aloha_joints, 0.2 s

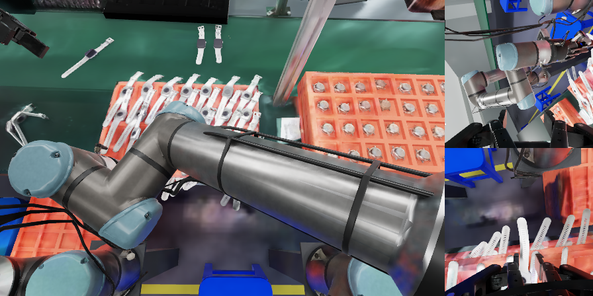R joints 149 -76 104 -122 -101 68, 227 223 126, 21 -4 -98, 18 98 0, 28. L joints 97 -81 71 -19 -137 90, 342 288 466, -50 -80 -33, 48 6 -87, 59. Camera 75 -5 710, 39 1 -92, 1 -100 -1
[1.700, -1.416, 1.246, -0.327, -2.386, 1.578, 0.67, 2.595, -1.320, 1.813, -2.136, -1.768, 1.193, 0.32]

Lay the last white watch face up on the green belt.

[1.700, -1.416, 1.246, -0.327, -2.386, 1.578, 0.67, 2.585, -1.356, 1.871, -2.175, -1.779, 1.174, 0.32]
